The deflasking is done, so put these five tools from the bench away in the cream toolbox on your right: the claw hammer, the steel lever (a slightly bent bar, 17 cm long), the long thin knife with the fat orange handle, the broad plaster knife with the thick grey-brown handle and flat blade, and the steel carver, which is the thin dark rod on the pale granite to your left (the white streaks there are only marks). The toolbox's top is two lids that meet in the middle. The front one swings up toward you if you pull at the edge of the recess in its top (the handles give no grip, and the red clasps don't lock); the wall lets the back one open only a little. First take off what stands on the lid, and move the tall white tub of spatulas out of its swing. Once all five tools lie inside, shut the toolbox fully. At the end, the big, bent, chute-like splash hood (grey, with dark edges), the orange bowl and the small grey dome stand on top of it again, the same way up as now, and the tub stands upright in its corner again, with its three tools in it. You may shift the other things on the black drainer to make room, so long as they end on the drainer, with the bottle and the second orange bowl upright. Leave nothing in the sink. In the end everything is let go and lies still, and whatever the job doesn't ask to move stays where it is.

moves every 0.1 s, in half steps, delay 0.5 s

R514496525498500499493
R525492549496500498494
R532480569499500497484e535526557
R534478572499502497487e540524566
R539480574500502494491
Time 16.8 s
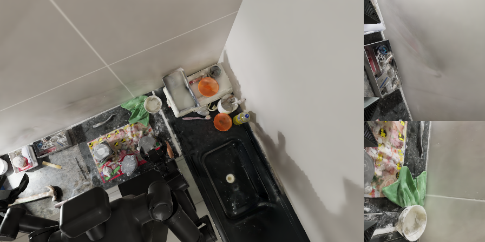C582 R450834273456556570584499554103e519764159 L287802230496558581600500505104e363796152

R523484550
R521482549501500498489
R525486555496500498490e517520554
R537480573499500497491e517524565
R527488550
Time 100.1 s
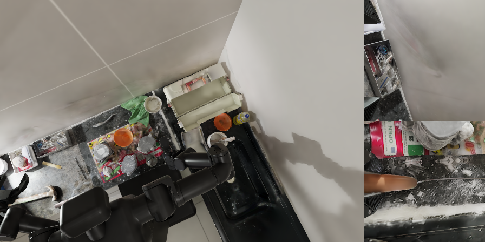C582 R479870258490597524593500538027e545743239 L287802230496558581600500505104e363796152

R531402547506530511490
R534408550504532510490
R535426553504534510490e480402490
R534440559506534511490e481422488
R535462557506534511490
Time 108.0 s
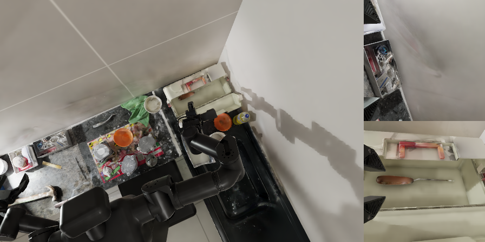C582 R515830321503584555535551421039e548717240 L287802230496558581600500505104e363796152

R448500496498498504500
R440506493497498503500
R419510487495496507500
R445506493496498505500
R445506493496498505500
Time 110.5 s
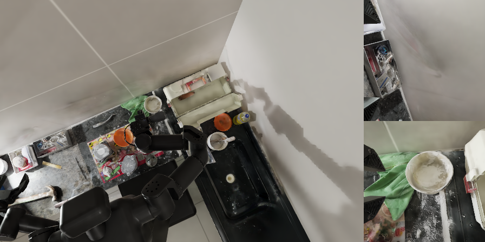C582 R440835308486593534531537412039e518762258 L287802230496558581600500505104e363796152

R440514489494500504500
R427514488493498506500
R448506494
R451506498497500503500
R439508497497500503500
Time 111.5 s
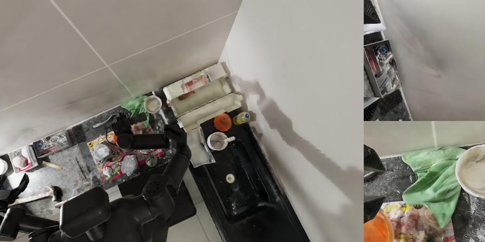C582 R412840303479595525530531410039e495773261 L287802230496558581600500505104e363796152

R447504498
R448504501498500504496
R443508496496500505500
R439506495496500505500
R452504500498500504500
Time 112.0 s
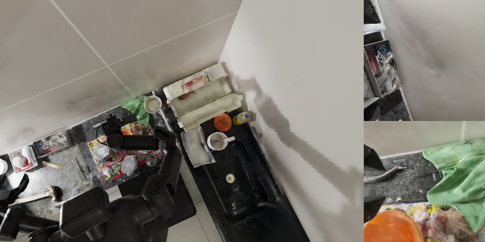C582 R396844300476595520530527408039e482777259 L287802230496558581600500505104e363796152

R469500502
R475500503499500502500
R475500503
R475500503501502503500
R480500503
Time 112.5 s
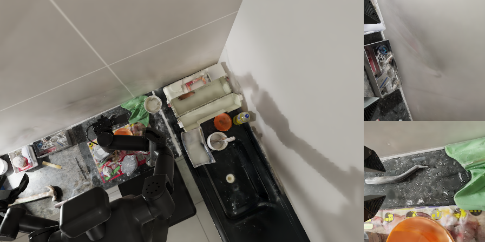C582 R383846298473595516530524408036e470778257 L287802230496558581600500505104e363796152

R484500502499500502500
R484500502
R485498505
R481498503501500503500
R488498504e495488511
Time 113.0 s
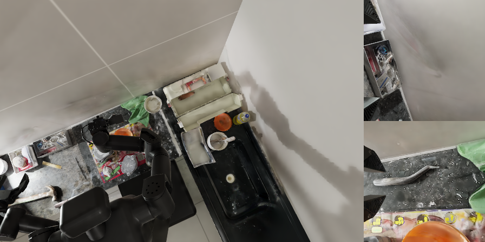C582 R376847297472595515530523407036e465777256 L287802230496558581600500505104e363796152

R496498505e499488513
R500494511
R500496506
R498496506
R498496504
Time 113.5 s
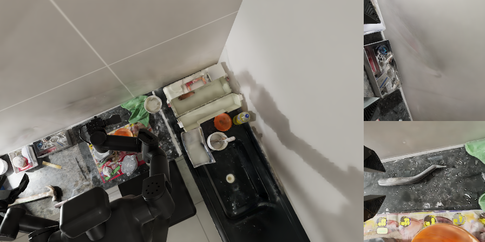C582 R373848296471595513530522407036e462777255 L287802230496558581600500505104e363796152

hold
hold
hold
hold
R500526511500496500500
R499554519499494497500
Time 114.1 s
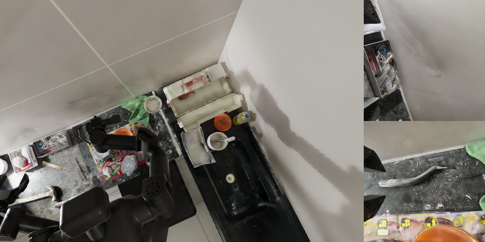C582 R373847297471595514530522407036e462776257 L287802230496558581600500505104e363796152

R500574517497496497500
R492570510
R493560506
R495548502
R497532501499500497500
R496526498
R496524500
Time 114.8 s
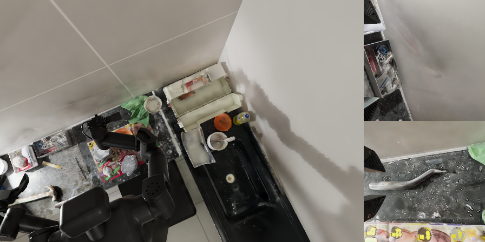C582 R371857300470595513533523409036e459776256 L287802230496558581600500505104e363796152

R496522500e487492501
R497518503
R496512505
R498512506
R498512506
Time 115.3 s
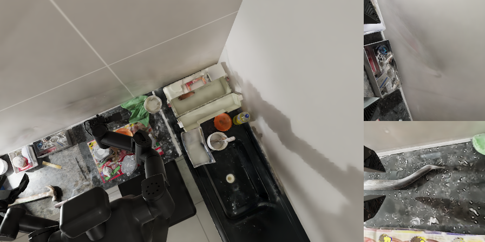C582 R369866301471595513534522409036e453776253 L287802230496558581600500505104e363796152

R499512508
R501506509503498499464
R506506507501500498464
R506506500501500498474
R506506500501500498484
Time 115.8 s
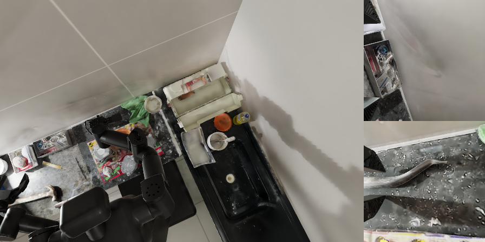C582 R368870301471595511533521408036e450772255 L287802230496558581600500505104e363796152

R506506500499500497484
R505506498499502497484
R505506498
R505506498
R503506497
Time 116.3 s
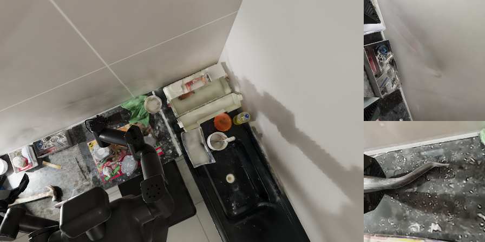C582 R367871302470595513534523409017e449769257 L287802230496558581600500505104e363796152

R503506497
R503504497
R503504497
R503504497
R503504497
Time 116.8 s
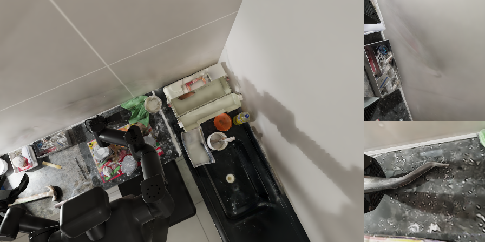C582 R367871302471595513534523409017e450769258 L287802230496558581600500505104e363796152

R503504497
R503504497
R503504497
R503504497
R503504497
R511476494
R522448489
R528420490500488500490
R535404493502478501490e592500535
R552418504504468500490e596500528
R556444495498464499490
R563462500500462496490
R561462510504460495490e573484517
R559464509505458493490e570488509
R559472502502462494490
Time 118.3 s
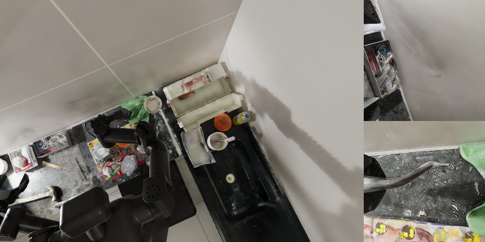C582 R377857300473596510543521412017e465769264 L287802230496558581600500505104e363796152

R559472502502462496490
R563468510502460494490
R563466510503460493490
R561466510502460494490e546474504
R560468507502460494490e542476502
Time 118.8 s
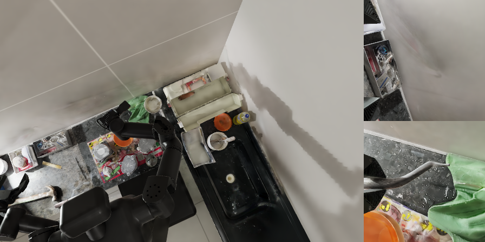C582 R394850299477597501572518432017e485765269 L287802230496558581600500505104e363796152

R561470510502462494490
R565470511505460493490
R563468515505462493490
R564470513503462493490
R564470513503460493490
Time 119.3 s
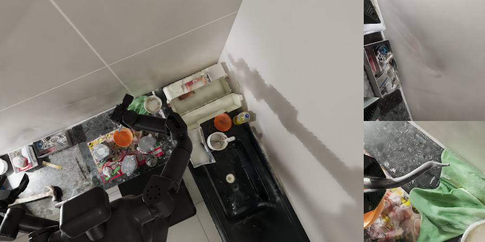C582 R411845299483598493592513463017e498757271 L287802230496558581600500505104e363796152

R565470515505460493490
R563470515505462493490
R563470515505462493490
R563470515505462493490
R562470518505462493490
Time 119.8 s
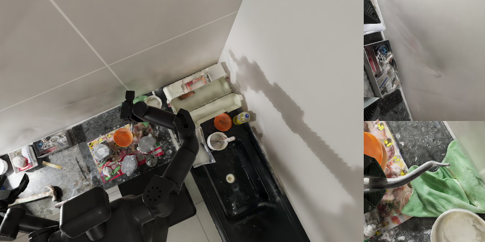C582 R427839299492599489600508498017e506750272 L287802230496558581600500505104e363796152

R558470521507460494490
R559470524509460495490
R559470524509462495490
R558470528509462495490
R554468531510462496490
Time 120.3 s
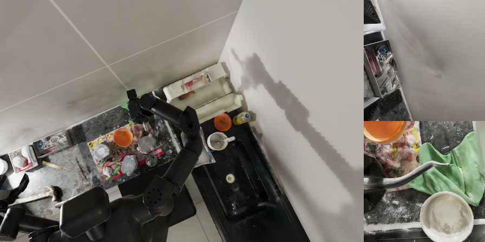C582 R445834300503599490594501533017e511744273 L287802230496558581600500505104e363796152

R554470533512464496490
R552472527512462496490
R551478523510460496490
R551482523508460497490
R553484524510462497490
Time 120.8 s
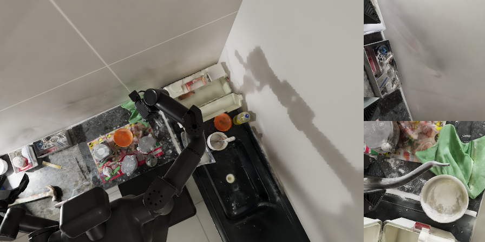C582 R462829304512599498577492564017e514739272 L287802230496558581600500505104e363796152

R558480528513458494490
R560486522511456494490
R557492519511454494490e560456453
R562494518510454491490e562462443
R563496515509458493490
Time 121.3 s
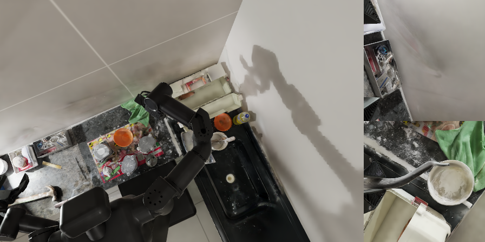C582 R477826311515598511552483584017e522735268 L287802230496558581600500505104e363796152

R560500516509462495490
R563504515509464493490
R560506516509464493490
R560506516507462494490
R569510517507464492490
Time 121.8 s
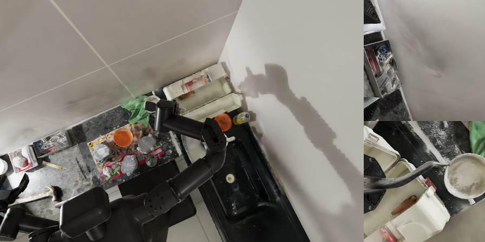C582 R493825318514596526516472595017e536727257 L287802230496558581600500505104e363796152

R572510520509466493490
R557514519509472495490
R547516521508480497490
R530534527505488498490
R525550538
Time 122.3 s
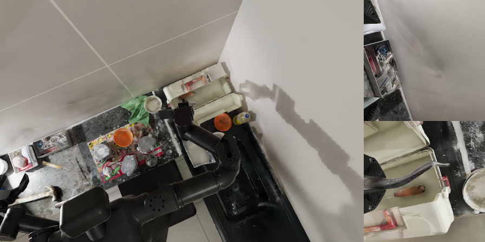C582 R508826323507592538480464591017e547726241 L287802230496558581600500505104e363796152

R510540530
R509540532
R510548539
R513556542
R510538530
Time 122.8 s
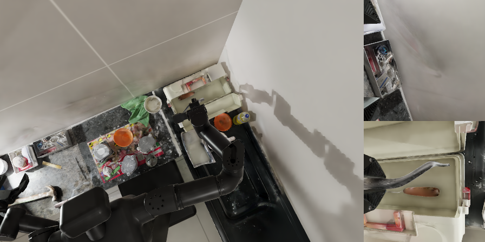C582 R520833328503590543462461584017e549725236 L287802230496558581600500505104e363796152

R510538530
R511548537
R513558542
R510540530e472534527
R510540528e469542522
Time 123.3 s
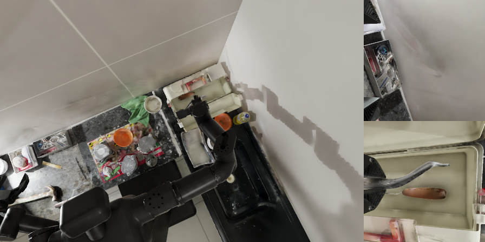C582 R524846336503590543462461584017e543729247 L287802230496558581600500505104e363796152

R511548531
R510548534
R509536532
R504520523
R501516518
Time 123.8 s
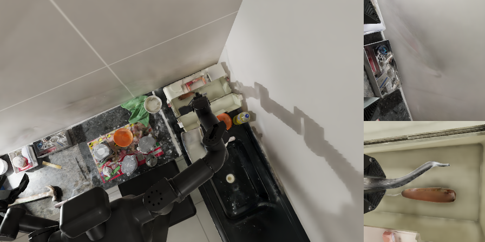C582 R527857343503590544462461584017e535736256 L287802230496558581600500505104e363796152

R500516522
R499516519
R500512517
R498510516
R498508516
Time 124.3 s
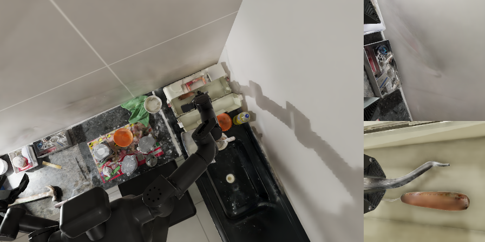C582 R530867348503590543462461584017e526746262 L287802230496558581600500505104e363796152

R498510514
R499510513
R498506510
R498502506
R496498505
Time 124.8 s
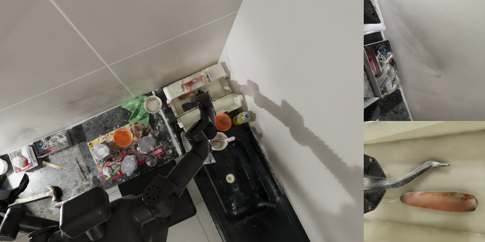C582 R532871351503590543462461584017e519753264 L287802230496558581600500505104e363796152

R496498505
R494498504
R494498504
R494498504
R494498504
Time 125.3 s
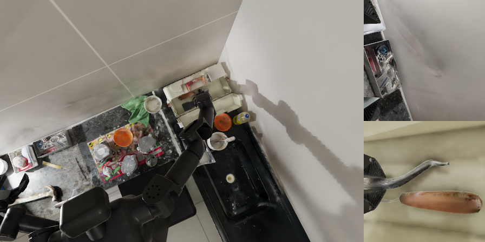C582 R532873352503590543462461584017e514758264 L287802230496558581600500505104e363796152

R494498504
R497498503
R498498504
hold
hold
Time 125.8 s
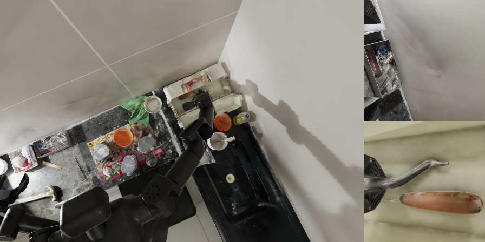C582 R532873352503590544462461584017e514758264 L287802230496558581600500505104e363796152

hold
hold
R503500499500500500514
R503500499500500500513
R501500498500500500512
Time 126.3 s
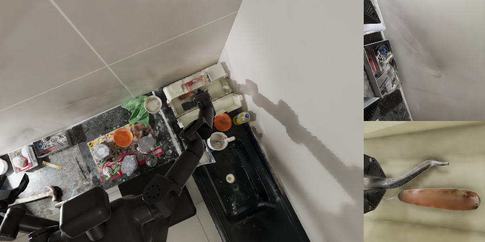C582 R531873353503590544462460583017e514758264 L287802230496558581600500505104e363796152

R499502497498500499505
R496502498
hold
hold
hold
R500480489
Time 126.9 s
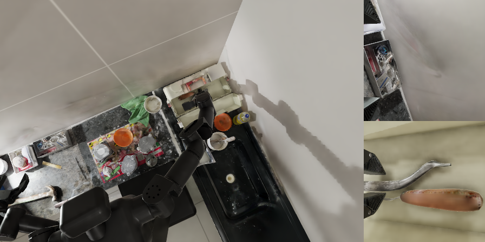C582 R532872353503590544462460583029e514758264 L287802230496558581600500505104e363796152

R499474487
R490452481
R484426465
R484398455
R480390453
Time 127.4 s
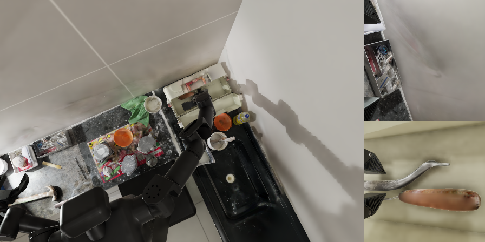C582 R532872352503590544462461584029e516756264 L287802230496558581600500505104e363796152

R478390454
R477390456
R479390457
R465404460497498512500
R450418465492496519500
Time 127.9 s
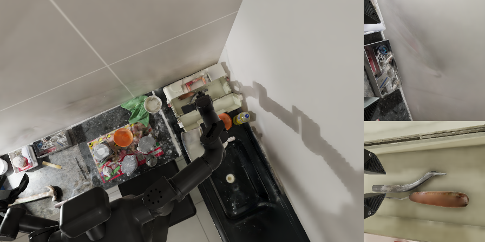C582 R532856343505590543461462584029e535737255 L287802230496558581600500505104e363796152

R440436473489494521500
R437452479487494523500e504482491
R448466485490496520500e499484502
R454474479487496516500
R447474472484494519500
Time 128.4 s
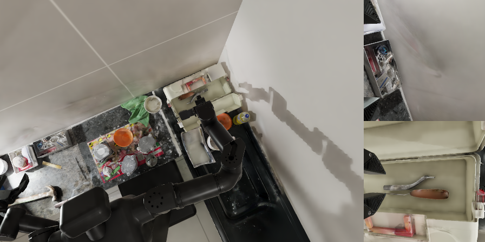C582 R526832330500592540463463585029e549725237 L287802230496558581600500505104e363796152

R447470483487494521500
R448468485487494521506
R444466484485494522506
R447468487488496519500
R448468485488496519500
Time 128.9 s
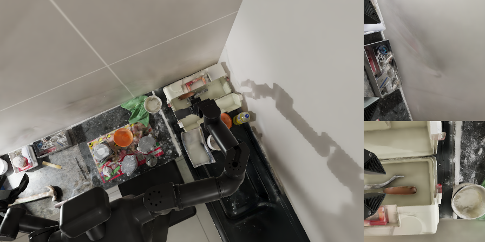C582 R511822323480594528466467588029e550721234 L287802230496558581600500505104e363796152

R439468480485494522500
R446470485487494521500
R448470483487494521500
R444468479485494522500
R447472483485494520500
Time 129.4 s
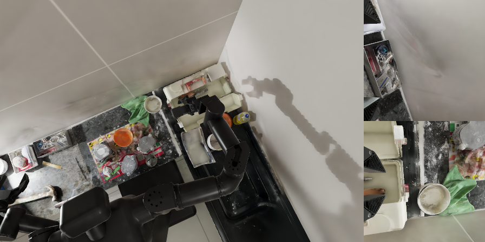C582 R497815317462591514468473591035e550722236 L287802230496558581600500505104e363796152

R447472483485494520505
R444470479485494522500
R447474481488494519500
R448474479486496518500
R443470475485494522500
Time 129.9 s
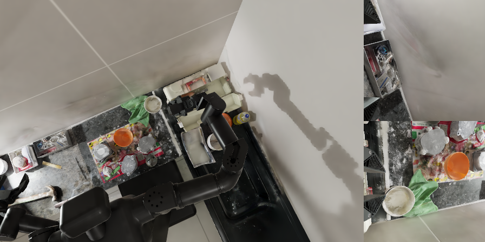C582 R482807311444583499468479592035e548723239 L287802230496558581600500505104e363796152

R447474476485494520500
R449478477484494519500
R443474475483494521500
R447478476485494520500
R448478475485494520500
